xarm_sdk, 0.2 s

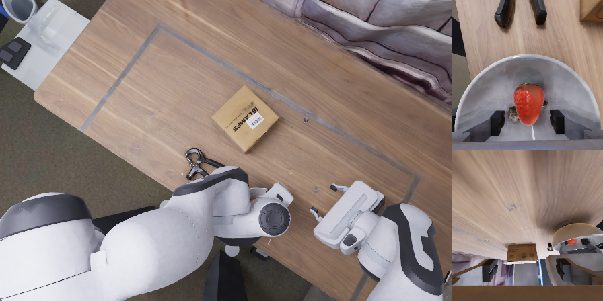R 523 -267 120, 14 81 -57, -98 20 4, 77. L 395 -129 56, -1 0 -100, 98 -20 -1, 57. Camera 395 -4 961, 12 6 -99, 53 -85 1
right.set_servo_cartesian([523.5, -266.7, 119.8, 175.8, 55.1, -104.9])
right.set_gripper_position(842)
left.set_servo_cartesian([395.0, -129.3, 55.8, -179.6, 0.3, 78.6])
left.set_gripper_position(622)

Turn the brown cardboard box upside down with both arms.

right.set_servo_cartesian([527.5, -254.4, 116.3, 175.8, 55.1, -104.9])
right.set_gripper_position(850)
left.set_servo_cartesian([402.8, -95.0, 122.4, -179.5, 1.3, 78.7])
left.set_gripper_position(621)
